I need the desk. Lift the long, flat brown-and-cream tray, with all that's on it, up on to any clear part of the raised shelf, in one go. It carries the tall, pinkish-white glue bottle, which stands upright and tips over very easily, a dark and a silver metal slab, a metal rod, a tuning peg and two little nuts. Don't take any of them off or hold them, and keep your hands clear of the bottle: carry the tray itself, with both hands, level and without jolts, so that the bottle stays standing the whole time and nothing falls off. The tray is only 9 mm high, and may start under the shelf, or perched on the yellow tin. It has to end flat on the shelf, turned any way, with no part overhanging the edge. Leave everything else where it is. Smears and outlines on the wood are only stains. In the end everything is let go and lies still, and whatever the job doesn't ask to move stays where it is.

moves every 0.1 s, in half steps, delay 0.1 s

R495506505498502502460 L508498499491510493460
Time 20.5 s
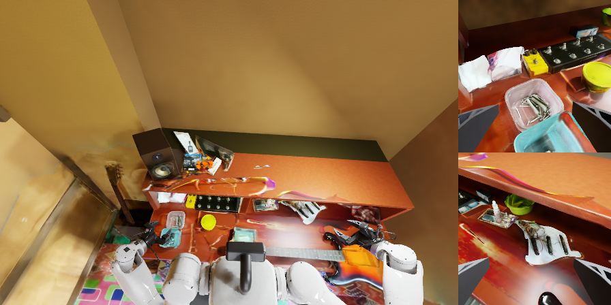C552 R641750331465559573590500544089e617704222 L414779344537557573589502454090e438765240

R490512512498504502460 L516496498480520487460
R484516514498504502460 L516494500476522487460e401452502
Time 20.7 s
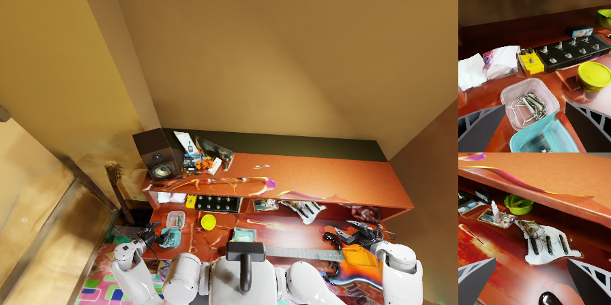C552 R640751332466559573591501542057e617704222 L415779344545560567585494449056e432762241

R482516513498502502460 L518496499476522485460e403442502
R482516513499502504468 L521502493472522486467
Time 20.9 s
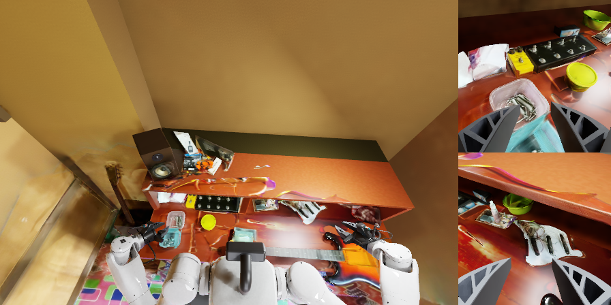C552 R639752333466559573591501541036e617704222 L417778344551561561582487444035e425759242

R484516514499504504484 L524500497474520486483
R484516514498502502500 L526500498474518486500
